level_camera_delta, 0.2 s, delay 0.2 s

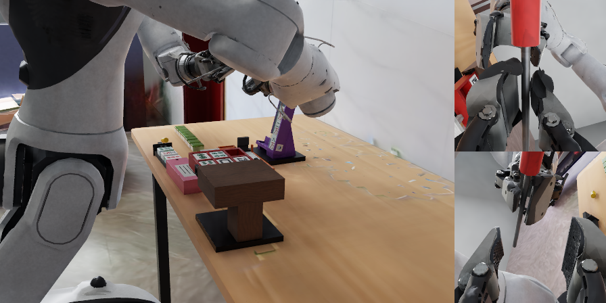R 41 166 1131, -51 -2 86, 47 83 30, 54. L 5 154 1175, 62 -13 -77, -33 -94 -12, 7. Camera 442, 0 31 95, 100 0 0

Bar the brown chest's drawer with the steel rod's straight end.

R523480501509506519501 L499495474493499497493
